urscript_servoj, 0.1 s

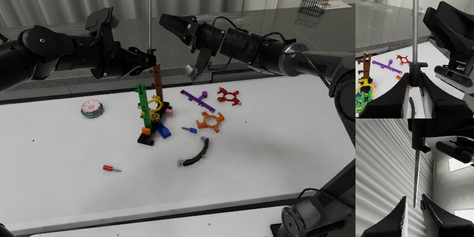R joints 9 86 -57 -61 -64 -88, 349 -49 369, 45 85 26, -79 25 56, 16. L joints -37 74 -65 -48 21 26, 304 1 307, 59 -72 -37, -62 -69 37, 14. Camera -172 -31 582, 72 -4 -70, -9 -99 -4
servoj([0.1626, 1.5049, -1.0004, -1.0701, -1.1194, -1.5301]) # right
rq_move(214) # right
servoj([-0.6384, 1.2970, -1.1270, -0.8383, 0.3750, 0.4535]) # left
rq_move(220) # left

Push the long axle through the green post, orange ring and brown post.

servoj([0.1674, 1.4849, -1.0092, -1.0196, -1.1143, -1.5623]) # right
rq_move(215) # right
servoj([-0.6658, 1.3124, -1.1518, -0.9013, 0.2671, 0.4822]) # left
rq_move(255) # left
